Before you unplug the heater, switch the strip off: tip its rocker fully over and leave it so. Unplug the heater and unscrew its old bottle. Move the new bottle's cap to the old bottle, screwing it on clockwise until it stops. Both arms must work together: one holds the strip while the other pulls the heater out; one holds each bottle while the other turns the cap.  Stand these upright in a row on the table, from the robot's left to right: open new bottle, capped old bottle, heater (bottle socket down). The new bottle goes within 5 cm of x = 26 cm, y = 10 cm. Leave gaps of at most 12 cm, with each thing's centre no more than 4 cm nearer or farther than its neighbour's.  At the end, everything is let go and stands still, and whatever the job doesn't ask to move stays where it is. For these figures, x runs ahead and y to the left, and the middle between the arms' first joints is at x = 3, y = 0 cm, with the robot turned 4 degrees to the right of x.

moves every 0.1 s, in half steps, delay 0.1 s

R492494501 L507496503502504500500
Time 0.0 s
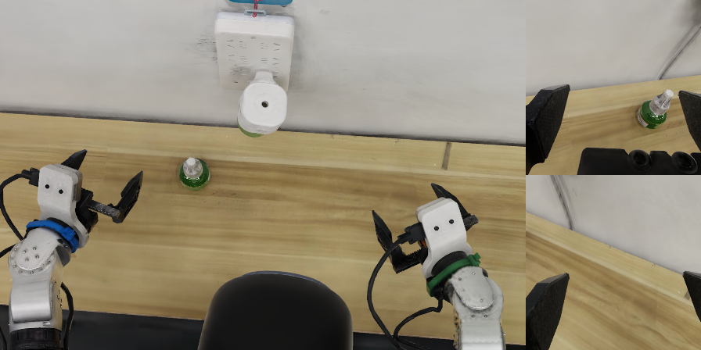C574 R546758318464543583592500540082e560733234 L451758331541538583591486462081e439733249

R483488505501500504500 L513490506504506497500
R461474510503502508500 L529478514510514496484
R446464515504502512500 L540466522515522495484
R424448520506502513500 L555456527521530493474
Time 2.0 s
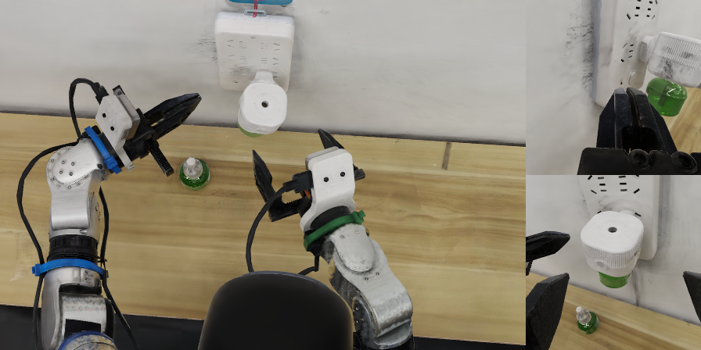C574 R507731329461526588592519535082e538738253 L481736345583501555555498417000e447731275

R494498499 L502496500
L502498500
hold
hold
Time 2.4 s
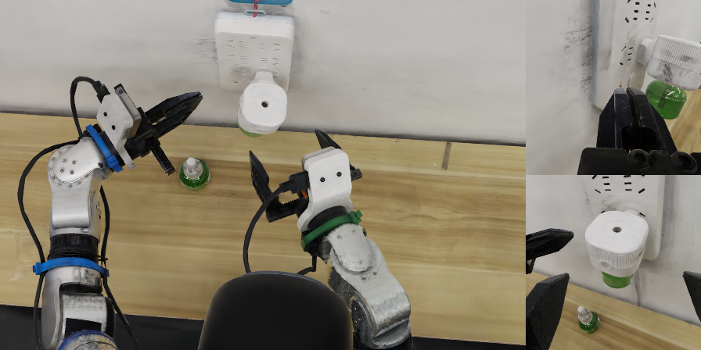C574 R506731329460526588592518536082e537738253 L481735345584500555555499417000e447731276

hold
L511506508498504500500
L521514515498506500500
L536526522498508500500
L544536523498508500500
L547534517498506502500
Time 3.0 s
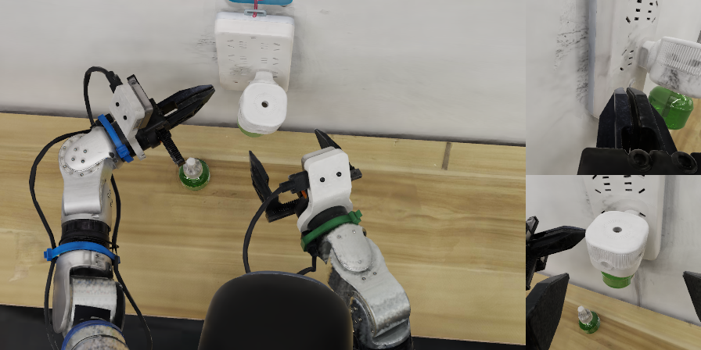C574 R506731329460526588592518536082e537738253 L486736349586499552552499414000e450729280

L544532507
L540522498
L538510500
L532502499
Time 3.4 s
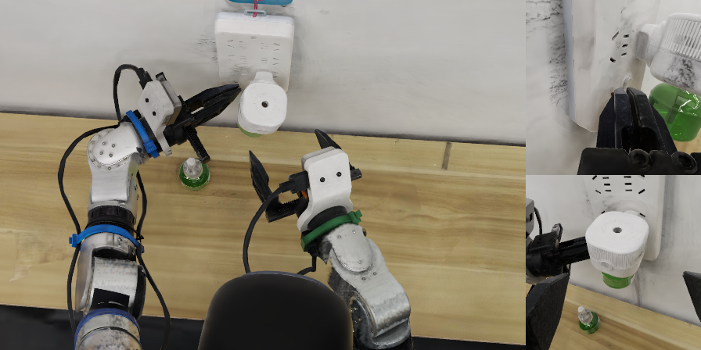C574 R506731329460526588592518536082e537738253 L494740350587500550550498413000e456728284

L530504497
L522502500
L517504505
L510504513
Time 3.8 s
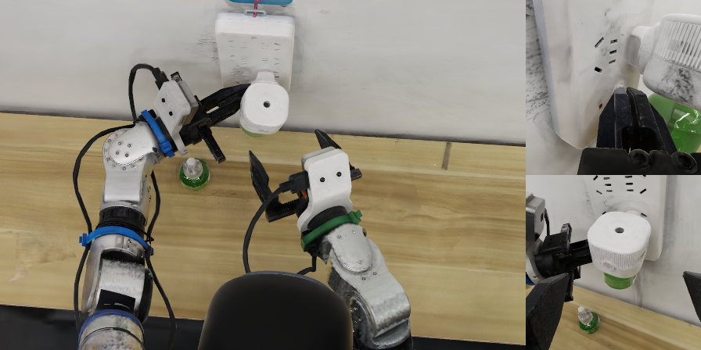C574 R506731329460526588592518536082e537738253 L498740350587500550550499413000e458728285

L509502517
L505504517
L501504516
L496502513498492498500
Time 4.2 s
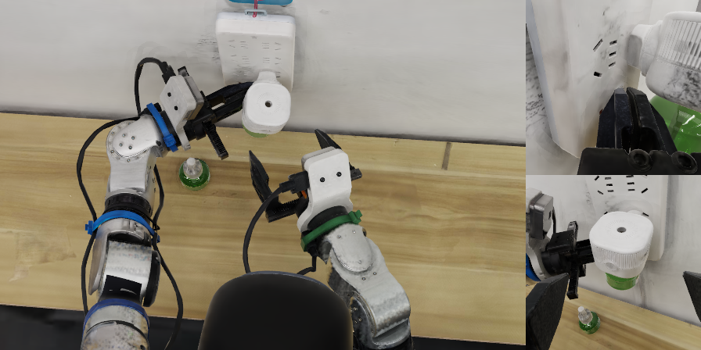C574 R506731329460526588592518536082e537738253 L500740351589501546546500411000e460725288

L493500509496490499500
L487500496496492499500
L481500485498492500500
L470492477
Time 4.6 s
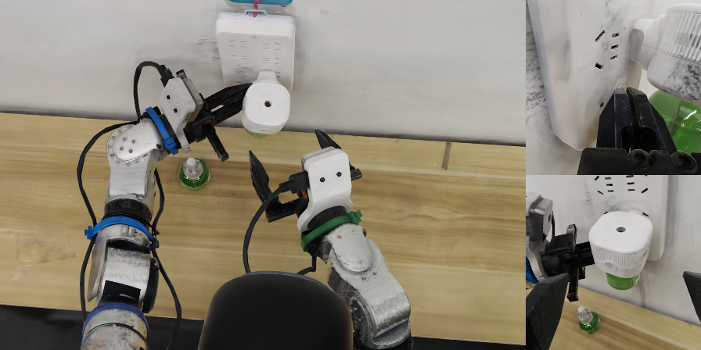C574 R506731329460526588592518536082e537738253 L497742350587502550550498413000e458728285

L467482473
L468482479
L471484482
L483488493
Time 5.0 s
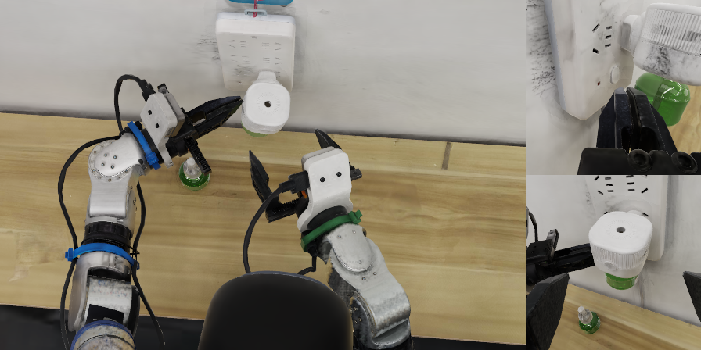C574 R506731329460526588592518536082e537738253 L493741346587502550550500413000e453731279

L489492498
L494496501
L494496501
L494498501
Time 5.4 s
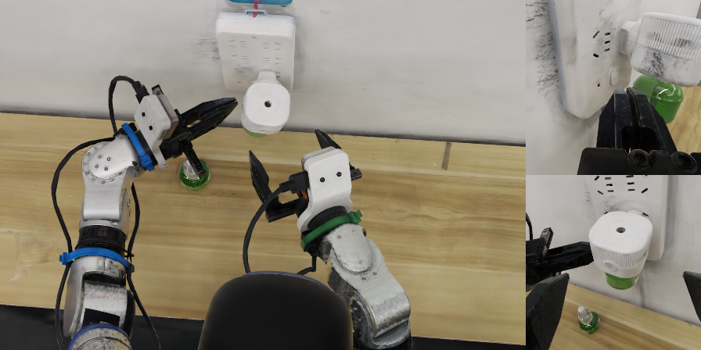C574 R506731329460526588592518536082e537738253 L492740345587501550550500413000e452732278

L494498501
L496500501
hold
hold
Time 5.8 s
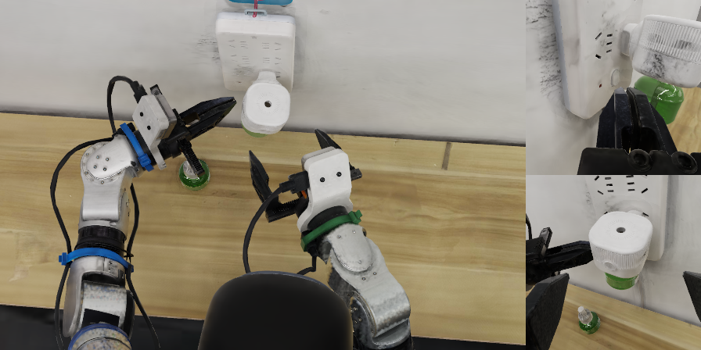C574 R506731329460526588592518536082e537738253 L491740345587501550550499413000e452732278

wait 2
L498492500496498503500
L498482500495496505500
L500456500492492511500
R500500502 L506436499490490516500
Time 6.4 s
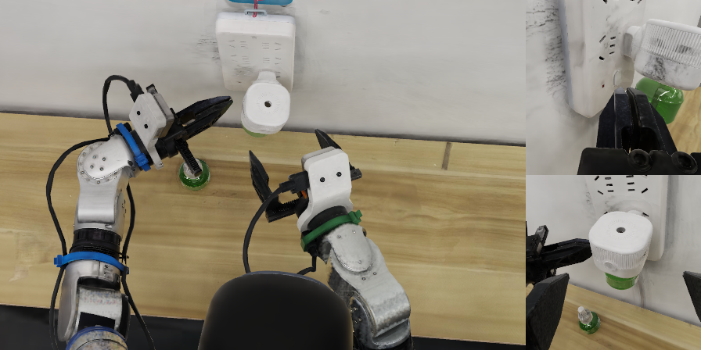C574 R506731329460526588592518536082e537738253 L490738345585504552552498415000e450731277

R495502509 L514426502487490520500
R493504517502498500500 L521428505487488518500
R487508531502494500500 L527446514488490514500
R484508537502492500500 L532460519490492512500
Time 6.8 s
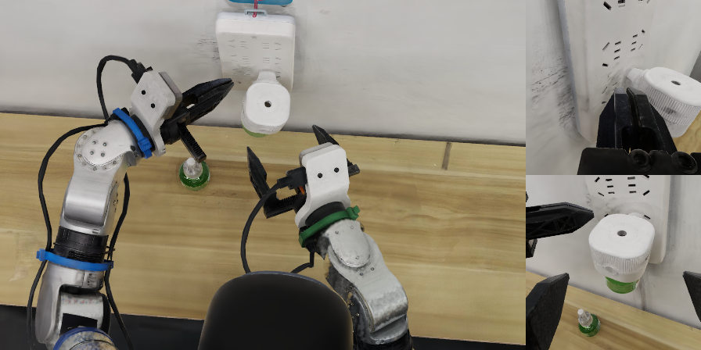C574 R505731331459526588591518537082e537738255 L492726347580516557558499419000e446729277

R483510543500492500500 L530480523493494507500
R483512545500492500500 L526494522495496505500
R487512543 L518500523
R486512539500496502500 L510504527
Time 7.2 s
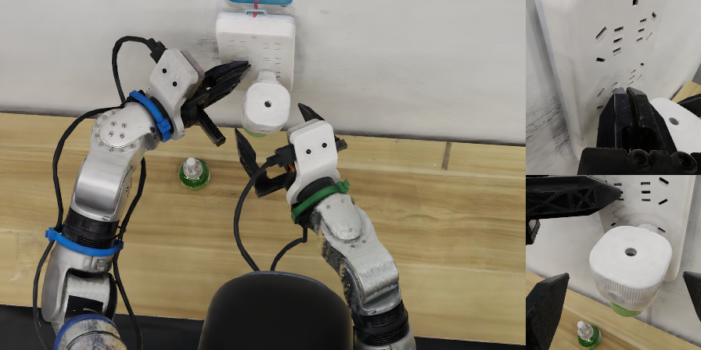C574 R501732338454525585589517543082e537736260 L497722350579521558560498420000e448726282

R491510530 L504504526
R492508526 L502502524
R495504519 L499502520
R498500514 L497500521503494504500
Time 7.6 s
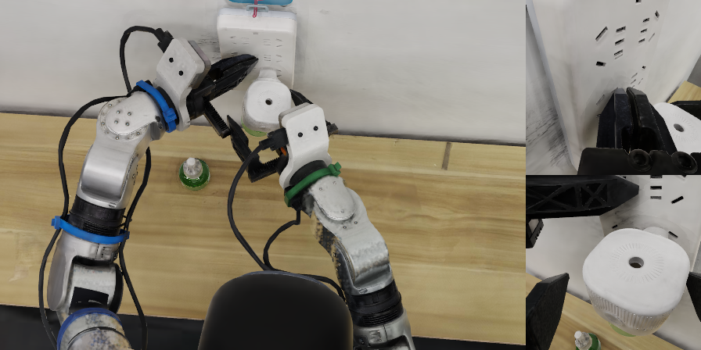C574 R499734343453525585588518544082e536734264 L499722352581521555557496418000e449725285

R501498508502500500466 L495498521505492503500
R503496506502500500466 L493496521505490503500
R503496504502500500479 L491496522505488503500
R498494502502500502488 L491496522505488503500
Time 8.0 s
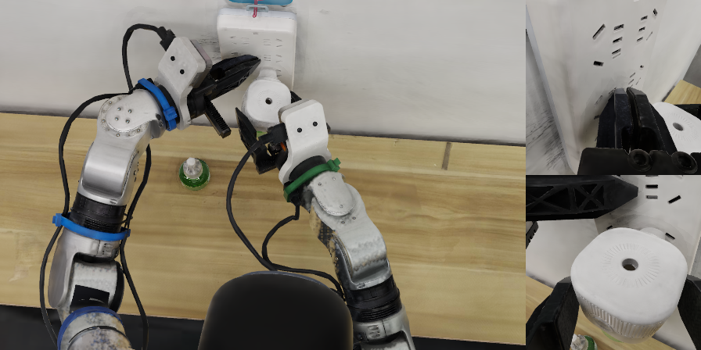C574 R499735344454525585589517543061e536734264 L499722352582521553555496417000e450724285

R496494503502498502488 L491496522505488503500
R496494501502498502488 L491496522505488503500
R495494497 L491496522505488505500
R497494494 L491496522505488503500
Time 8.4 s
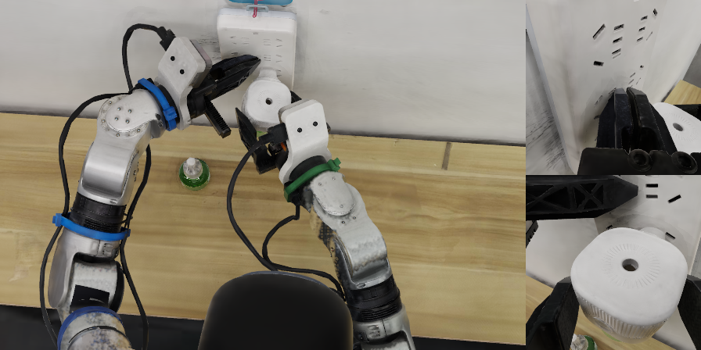C574 R499735344454525585589517543061e536734264 L499722352582521553555496417000e450724285

R495494485 L491496522505488503500
R494494477 L491496522505488503500
R489494467 L489496522505486505500
R482496462 L486496525503484506500
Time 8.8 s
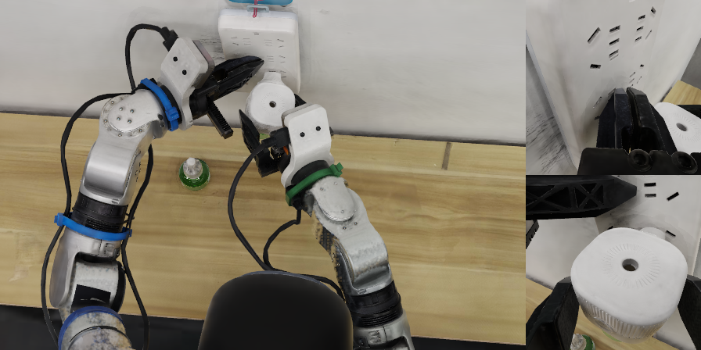C574 R500735342456525586590516541061e536735262 L500722352582520553555496416000e450725285

R481496457 L485496521503486506500
R480496455 L485496521505488503500
R495500458502496498490 L485496521505488503500
R503506459501492494490 L483496519505488503500
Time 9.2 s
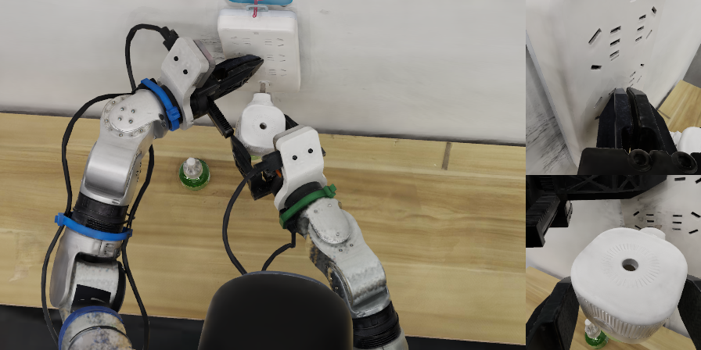C574 R497735335453525585588517544061e536737258 L500722352582521553555496417000e450725285

R510516460500484488490 L477496506505486503514
R514522463499478484490 L470494493505486503505
R517526465499476484490 L450494470503486506508
R516526463497474484490 L439490451501492504500
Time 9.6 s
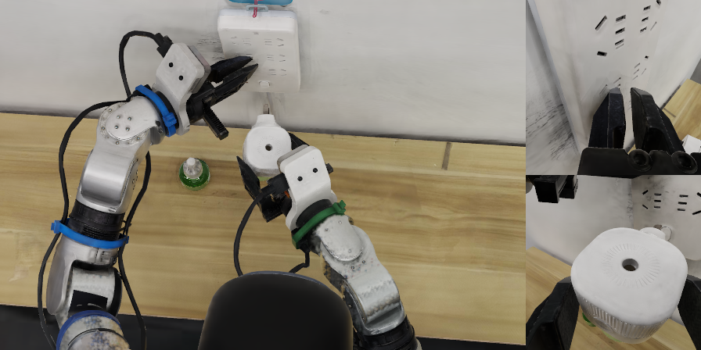C574 R500738329447529580585509552061e542737255 L496723351578522558560498420006e448726282

R515524465498476486490 L433492428499496504523
R513520469500478488490 L424496421499494504519
R509516478499486494490 L443516410499496506527
R508508485500492498490 L466532404501498504517
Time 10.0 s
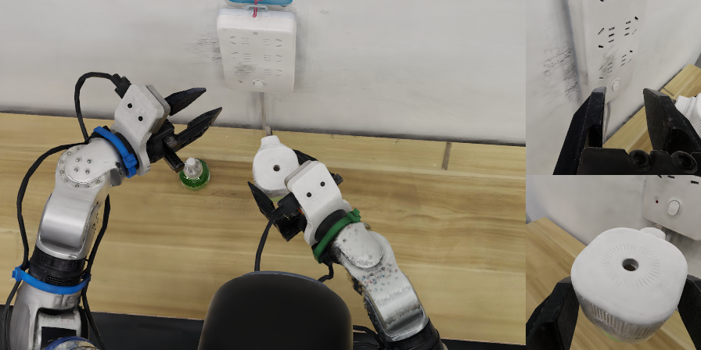C574 R503743323439536571576501565061e550736253 L483727336575529560563497423034e439729267

R503502493 L492550402501500506524
R506500497 L506556400503502506516
R504500499 L521558416505502507519
R504500499 L533560428505504505512
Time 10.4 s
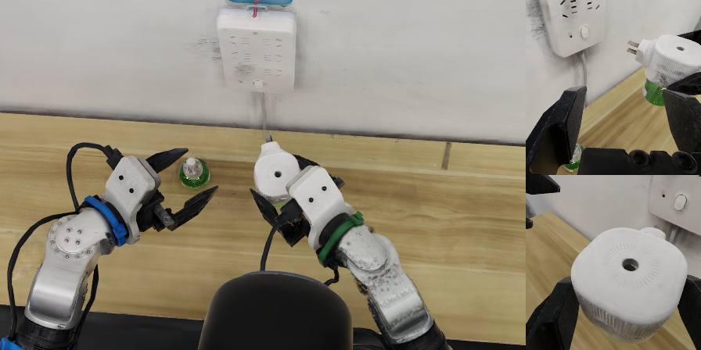C574 R502743323438536570575501566061e551736252 L483739317575533558562496422061e437731250

R504500499 L550552457505502505510
R504500499 L561548478503502504505
R504500499 L555536491
R504498501 L542530495
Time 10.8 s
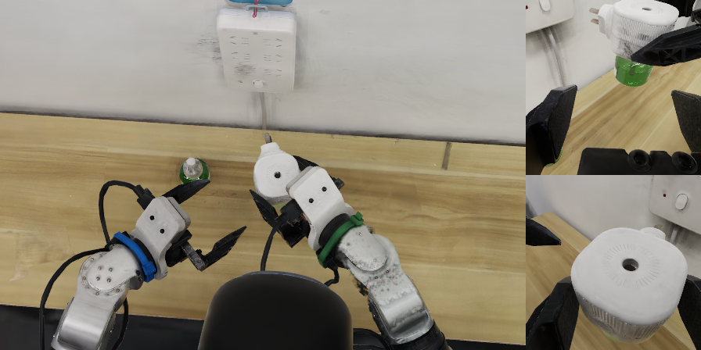C574 R502743322438536570575502566061e551736252 L492746312575532558561498421071e440733243

R504498501 L521520494
L510512496
L504506497
L502506498
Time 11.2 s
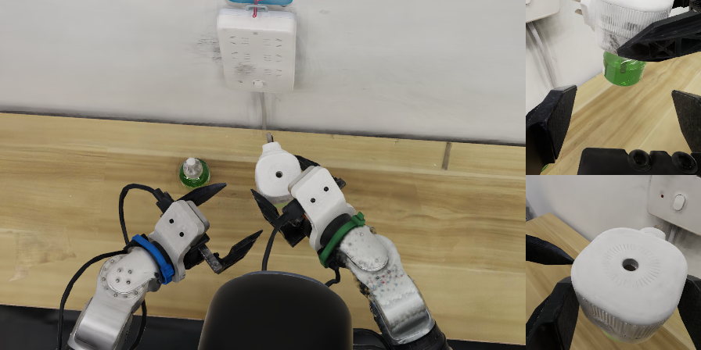C574 R503743322438535570575502566061e551736252 L494748312575533557561498421071e442734244

L502506498
L502506498
L500504498
hold
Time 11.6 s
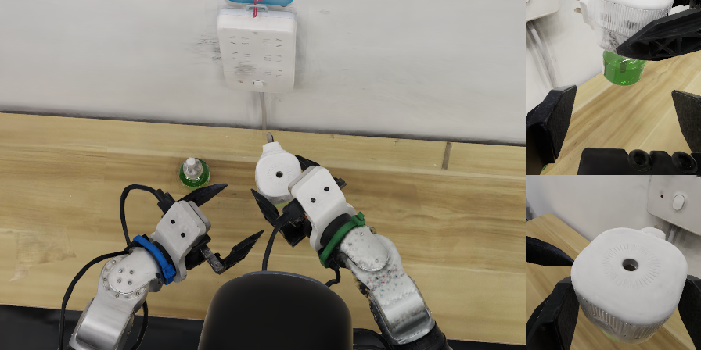C574 R503743322438535570575502566061e551736252 L495748312575533557561499421071e442735244

hold
hold
hold
L509502505
L516504512
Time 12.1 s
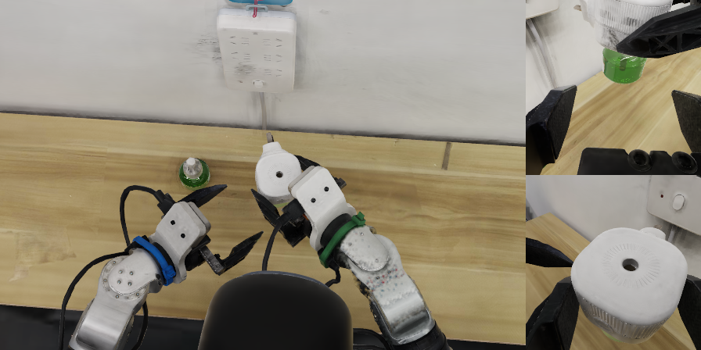C574 R503743322438535570575502566061e551736252 L495748312575533558561499421071e443735245

L532510525500500500496
L542516534
L546518535498500502494
L543522529
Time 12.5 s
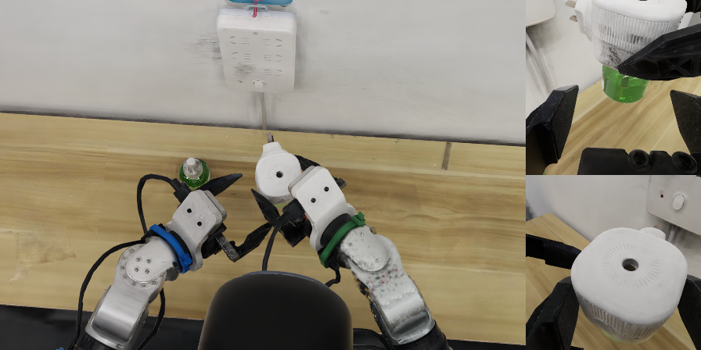C574 R503743322438535570575502566061e551736252 L500749317575532558562499421067e446737249

L534520523498500502495
L527516518
L518510513
L514504510
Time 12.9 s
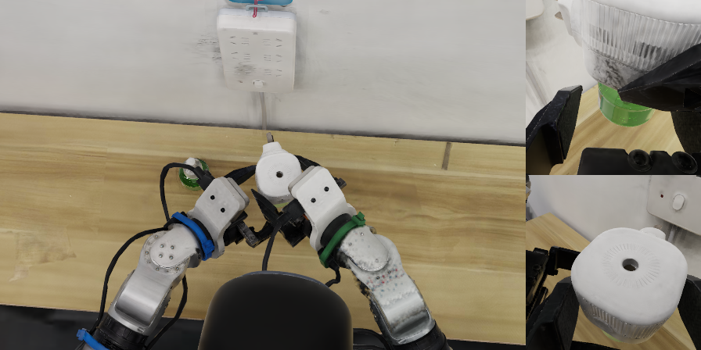C574 R503743322438535570575502566061e551736252 L506752321574533558562499421062e450739253

L509502505500502500469
L507498503500502500469
L504496501502502500481
L504494501502502500488
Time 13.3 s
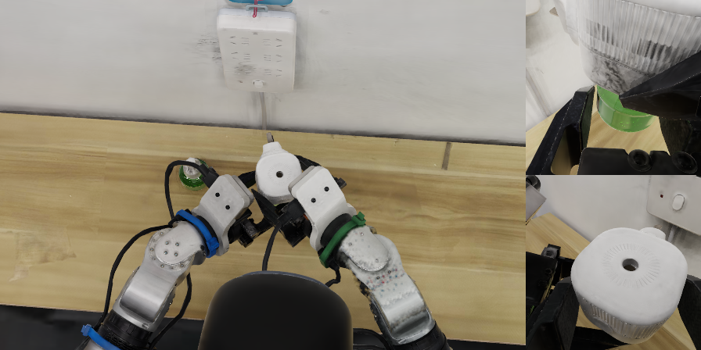C574 R503743322438535570575502566061e551736252 L507753321574534558562499421043e451739255

L504494501502502500489
L504496501502500500489
R498500498500492498490 L504496501502506500490
R498500498500486500490 L504496501502512500490
R495502497500472500490 L502496500500526500490
R493502495498462502490 L502500498500536498490
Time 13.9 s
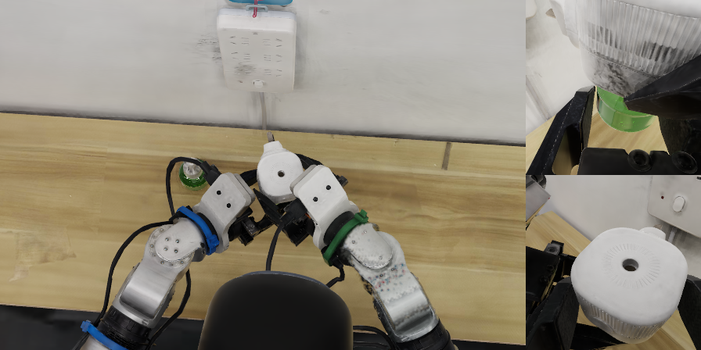C574 R503743323435535567572501569061e553735253 L507753322576534555558500419043e450738257

R493500495500452500490 L502498498499544496490
R493498495498448502490 L501498496499546496490
R493498495498446502490 L499496496497546496490
R495500495498446502490 L499498494497548496490
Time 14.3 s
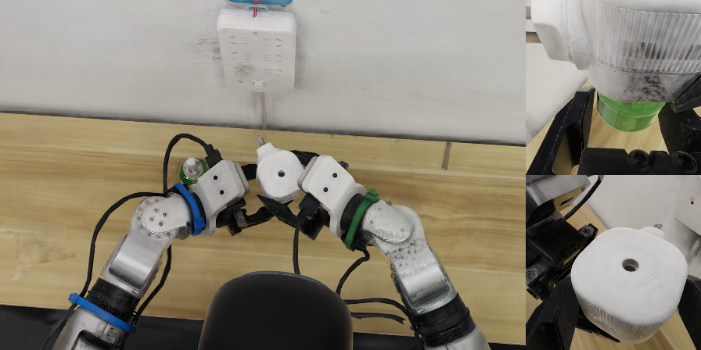C574 R503743322420536547551501586061e558731259 L507753321588534534536501407043e448736265

R495500493498448502490 L501500494497548496490
R497500492498448502490 L501500494497548496490
R497498494498456502490 L499502494499540496490
R497498496500464502490 L499504494499532496490
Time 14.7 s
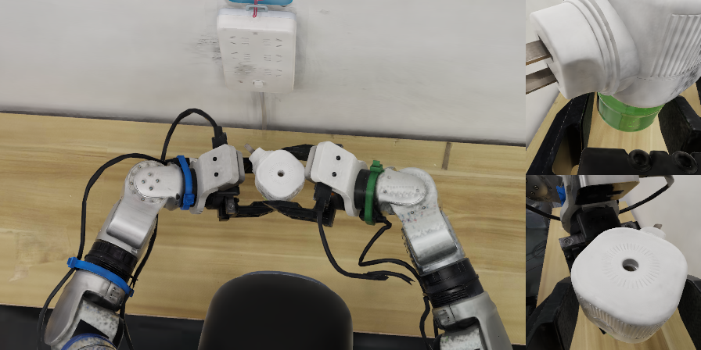C574 R502743321408536517519502598061e558726267 L507754320594535504505499400043e449732275

R500498498500480502490 L499508496499518496490
R500496502500490502490 L502508500499508496490
R499492504 L500506502
R499490506 L499504504
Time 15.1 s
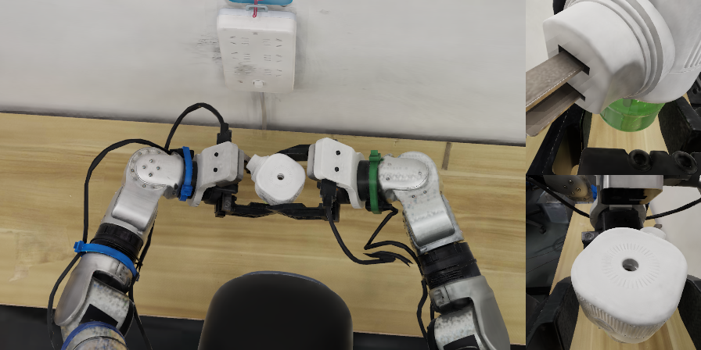C574 R502744320407535509511504599061e557724271 L507756319594533496496498400043e451731279

R497486507 L499500504
R497486507 L499498504
R499488506 L501498504
R499494504 L501496504
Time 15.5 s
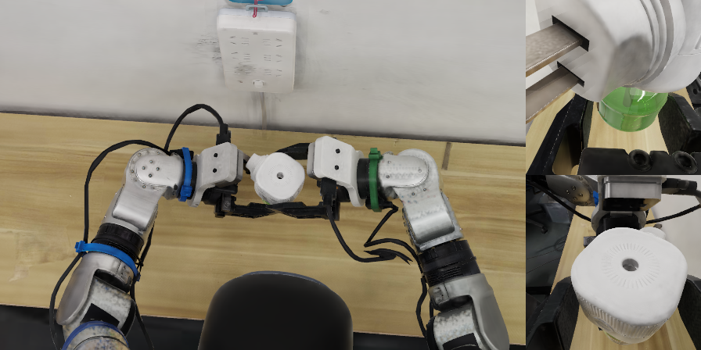C574 R502743320407535508510503600061e557724271 L507756319594533496496498400043e452731279

R499496504 L501496504
L501494504
L500494502
L502496502
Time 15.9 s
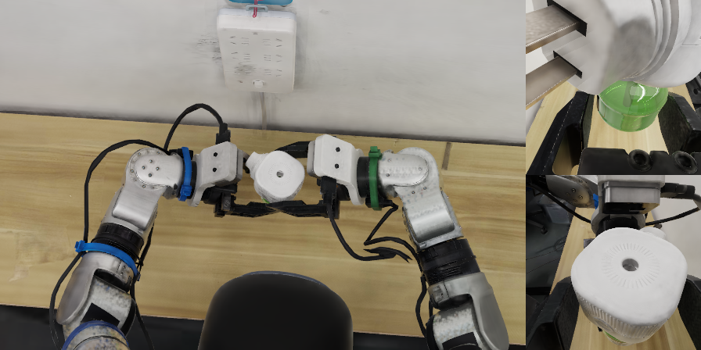C574 R502743320407535508510503600061e556724271 L507756320594534496497498400043e452731279

L500496502
L500496502
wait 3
R502498500500508500490 L502502500500494500490
R500498500500514500490 L502506500500488500490
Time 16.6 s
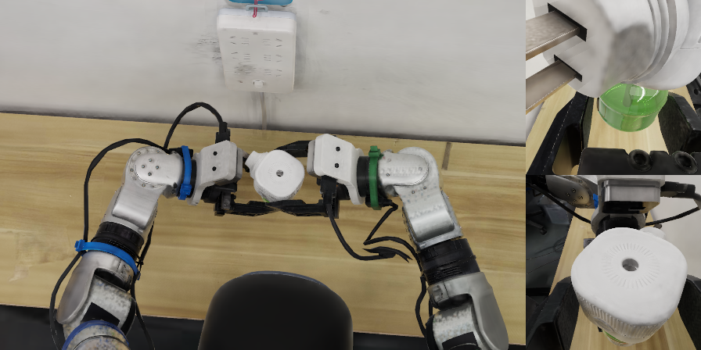C574 R502743321407535509510502599061e557724271 L507756320594533497497499400043e452731278

R500492500500528500490 L500512500500476500490
R500488502500540500490 L498518502500466500490
R500484502500548500490 L498522502500458502490
R506488501500552498490 L497524509501452504490
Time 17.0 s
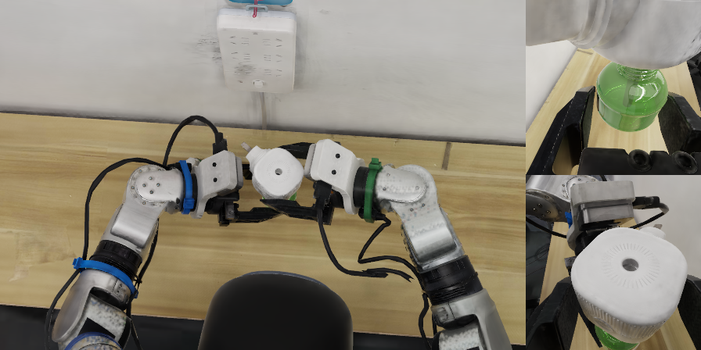C574 R501741322410534529532502595061e558727264 L508758319594532513514498401043e450734271

R521496494500552498490 L493530505501452504490
R534502486500550498490 L492538499501452506490
R563518474498546498490 L486554488501454508490
R581528464500544498490 L484566478501456508490
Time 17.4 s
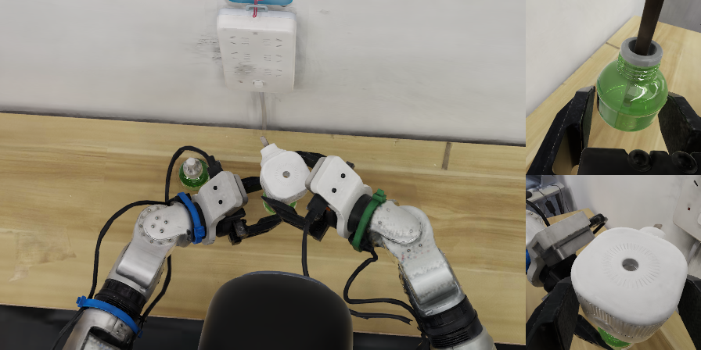C574 R505741320422534552556502583061e559731255 L508763319588532535538497408043e450738262

R585552460499540496490 L483574472501458508490
R573566462503538495490 L484578466499458508490
R553596465503534493490 L483584460498460511490
R537618466501532494490 L485584458498460511490
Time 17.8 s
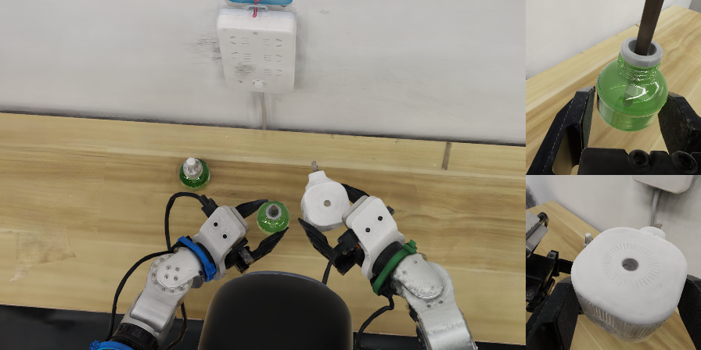C574 R519750314437535570575504566061e559733238 L505775315574534558562497422043e454740252

R524636464499530494490 L488576461497470509490
R520642458499528494490 L490568463497478507490
R515638455497524494490 L495556470497490507490
R510632452495520495490 L498546478497496507490
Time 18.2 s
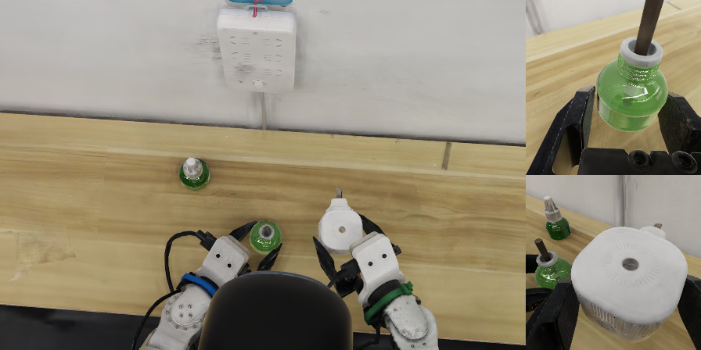C574 R525774310457534584589503545061e550736232 L503787311560537571577499436043e460741249

R503606457495510495490 L499536482
R498580466495504495490 L499532482
R497556470495498495490 L499524482
R494546473495496497490 L499518482
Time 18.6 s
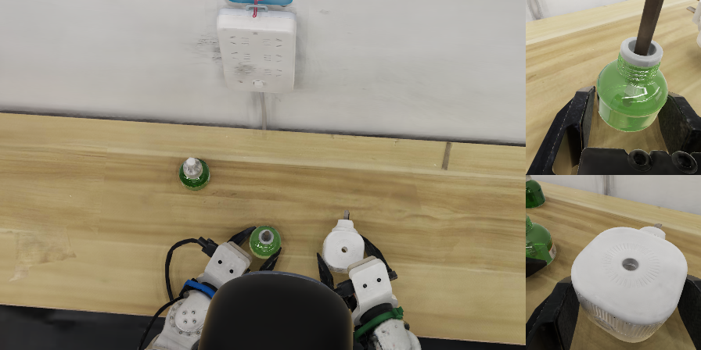C574 R527786308464534587593502538061e545738236 L503790311559537572577500436043e462741252

R492536473495494497490 L499514484
R490530473493494497490 L502512486
R488522474493492497490 L502510486
R488516478494492499490 L501510484
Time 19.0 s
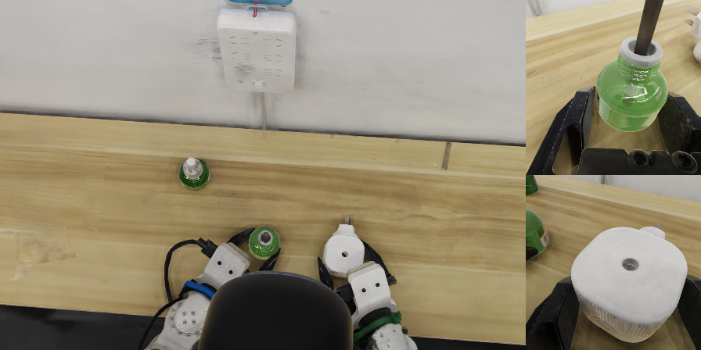C574 R528790307465535587593501537061e544739240 L502791311559537572577500436043e462741253

R487514480496492499490 L502508486
R487514480496492499490 L503508491
R488514478496492499490 L501508492
R489510482496492499490 L501508494
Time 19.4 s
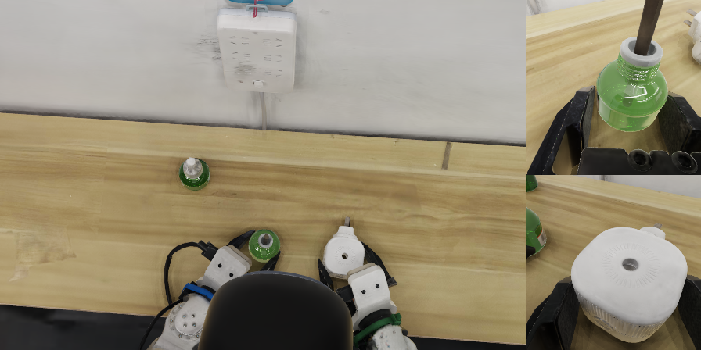C574 R528791307465535587593501537061e544739240 L502791310559537572577500436043e462741252

R492506487496496499490 L501506494
R494506491 L499506496
R499506494 L499506496
R501506496 L499506496
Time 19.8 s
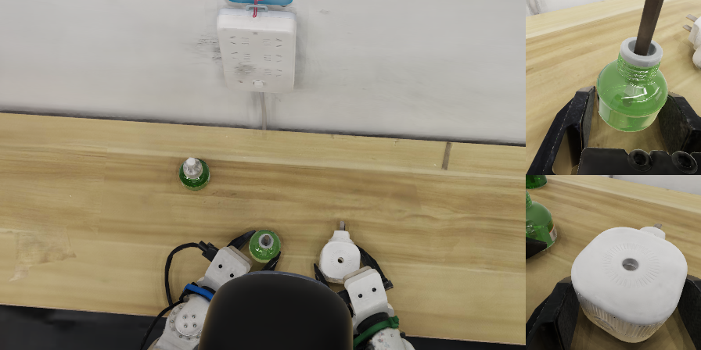C574 R526791305463536586592501539061e544739239 L502791310559537572577501436043e462741252

R501506496 L499506496
R502506498 L499506496
R502506498 L499504496
R502504498
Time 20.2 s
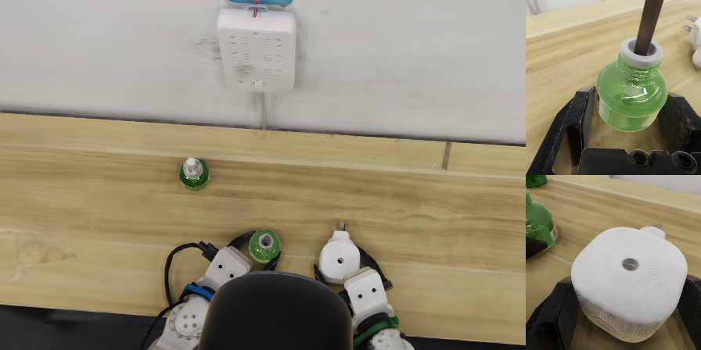C574 R526791305463536586592501540061e544739239 L502791310559537572577501436043e462741252

R502504498498500500518 L500502498500500500521
R500504498498500500518 L500502498500500500521
R500498500502500500513 L498496502502498498515
R499492504 L501494504
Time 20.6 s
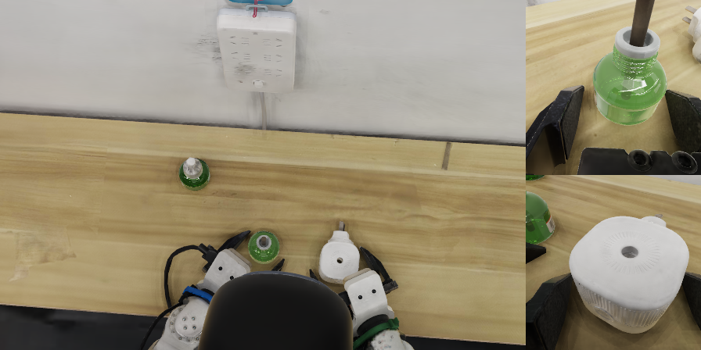C574 R526792304463538585592501539077e544739239 L502793309559539571577500436062e462741252

R499494504 L501494506
R499494504 L501494506
R499496504 L501494504
R498486502 L496488499
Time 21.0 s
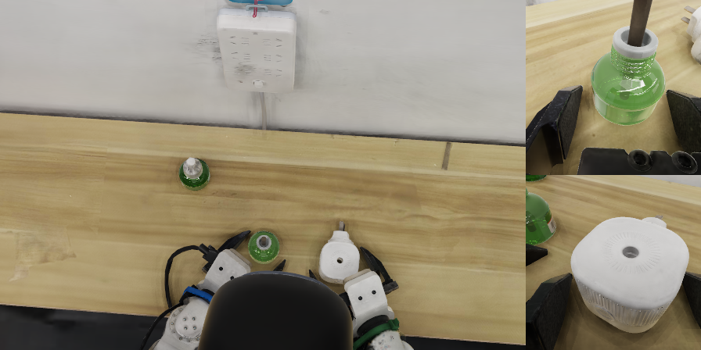C574 R526792304463537585592501540077e544739239 L502793309559539570577500436062e462741252

R500478500 L490484491
R502456498 L481468481
R504442497 L470458477
R496424503496496499500 L455450483502494500500
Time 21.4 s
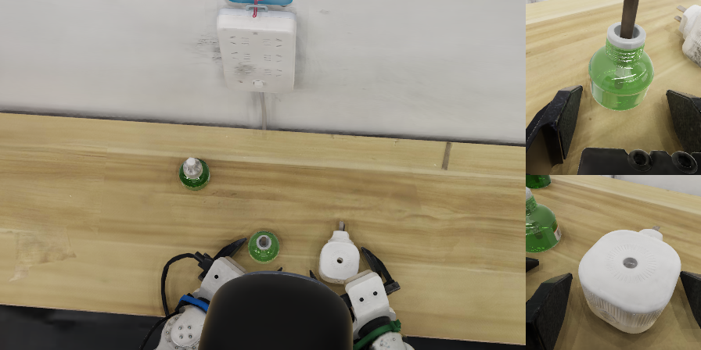C574 R527787303463538585592500540077e546737233 L499790304558541570577499436062e459740245

R489418510493492497500 L447448497502486500500
R478412516484482490492 L428454520498472502506
R469410519478474487492 L411460539497460505506
R462410518471468482489 L415472561495458505506
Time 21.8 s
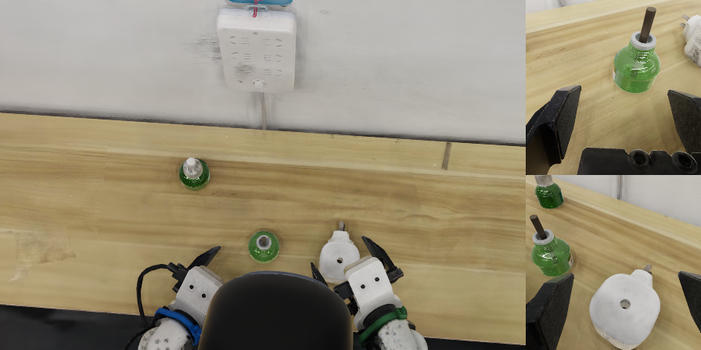C574 R524773306458546578587497549071e551735229 L489784304549543576584499446067e454738236

R458412517469468483493 L424480571494460503500
R459416511467468481489 L441492583494466503500
R462422504465468481492 L450496589496468503500
R468428501464468479490 L459500582498472500500
